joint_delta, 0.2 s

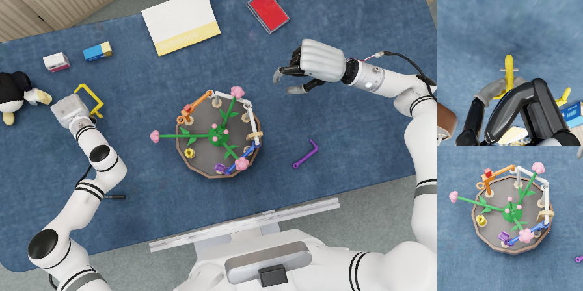R joints 47 -90 -14 -26 -99 101 59, 401 -160 260, -36 75 -55, 46 65 60, 37, tips -22 98 120, -38 130 139, -30 83 79, -44 83 63, -60 81 54. L joints -41 -100 -48 -62 0 54 95, 499 375 44, 10 -34 -93, 86 50 -9, 10, tips 15 101 115, 41 112 136, 32 81 77, 43 81 61, 56 86 48. Camera 225 42 1008, 10 -2 -99, -24 -97 0

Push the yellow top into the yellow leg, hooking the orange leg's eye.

R500500500500500500500505t500501499i500500500 L501510498488496511502490i500500500
